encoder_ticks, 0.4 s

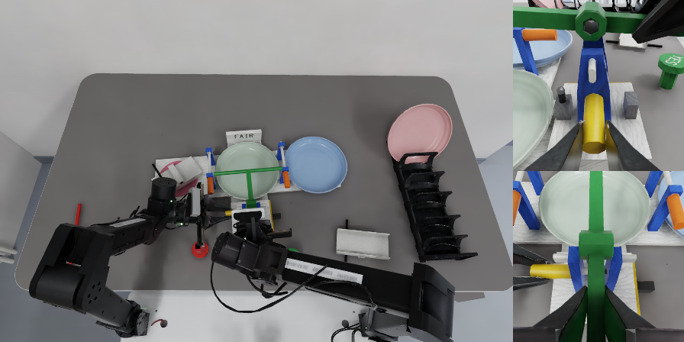R joints 69 96 68 -38 39 55, 235 7 140, 71 7 -71, 10 -99 1, 12. L joints -14 97 32 22 65 43, 271 74 84, 9 -95 -31, -100 -10 -1, 15. Camera 16 7 896, 43 -1 -90, 1 -100 1
2836,3137,2822,1618,2487,2671,12,1892,3157,2415,2293,2790,2536,15

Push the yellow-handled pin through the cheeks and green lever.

2836,3137,2822,1618,2487,2671,0,1976,3136,2432,2104,2838,2703,0
